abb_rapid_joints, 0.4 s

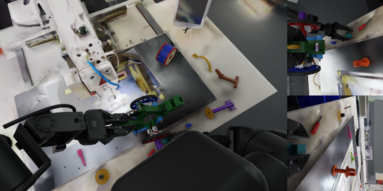R joints 42 -57 26 -105 -14 -38 12, 176 -116 -12, 46 85 -26, 88 -48 0, 35. L joints -90 60 -69 -142 -97 -53 29, 256 -1 270, -12 -71 -70, 99 -17 0, 16. Camera 137 14 757, 35 -19 -92, -47 -88 0
T_ROB_R: MoveAbsJ [42.3,-57.2,26.0,-105.0,-13.7,-37.6,11.7], vmax, fine, tool0;
T_ROB_R: g_MoveTo 34.7;
T_ROB_L: MoveAbsJ [-90.3,59.8,-68.7,-142.1,-97.3,-52.9,29.0], vmax, fine, tool0;
T_ROB_L: g_MoveTo 16.2;

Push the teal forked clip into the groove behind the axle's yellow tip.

T_ROB_R: MoveAbsJ [42.0,-57.3,26.1,-104.9,-13.9,-37.7,12.4], vmax, fine, tool0;
T_ROB_R: g_MoveTo 0.0;
T_ROB_L: g_MoveTo 0.0;
